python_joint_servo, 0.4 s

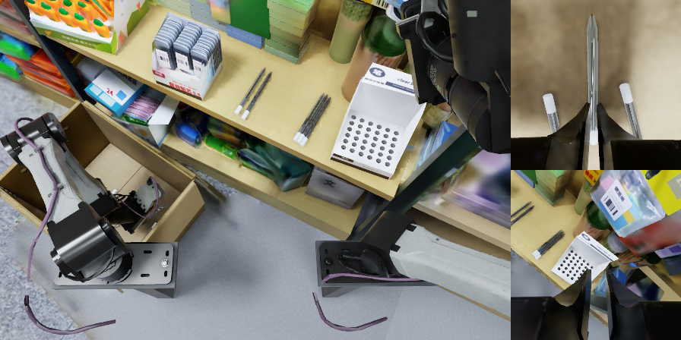R joints 47 45 83 -72 41 1, 177 -204 812, 90 0 -43, 17 -92 36, 15. L joints 36 194 76 29 30 86, 207 314 26, 31 -39 -87, -77 -63 1, 7. Camera -116 -5 1154, 39 -2 -92, -1 -100 1
right.servo_j([0.814, 0.791, 1.444, -1.256, 0.716, 0.022])
right.gripper.move(0.015)
left.servo_j([0.632, 3.386, 1.322, 0.511, 0.519, 1.504])
left.gripper.move(0.007)

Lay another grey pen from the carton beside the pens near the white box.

left.servo_j([0.607, 3.076, 1.024, 0.482, 0.483, 1.457])
left.gripper.move(0.000)
